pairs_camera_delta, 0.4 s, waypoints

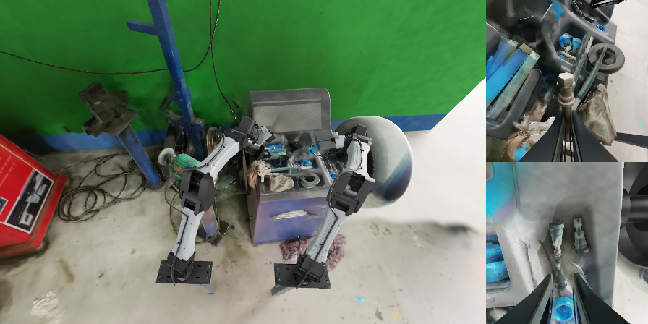R 457 -18 972, 1 21 98, 100 -8 1, 21. L 116 -34 891, 74 28 61, 41 53 -74, 8. Camera 1676, 0 -62 -79

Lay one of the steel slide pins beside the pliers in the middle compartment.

R: position x=+0 y=-10 z=-10 rotation rx=+1.6 ry=+0.1 rz=-0.1 grip=-1 | L: position x=+42 y=-4 z=+28 rotation rx=+2.7 ry=+4.9 rz=+4.8 grip=-5
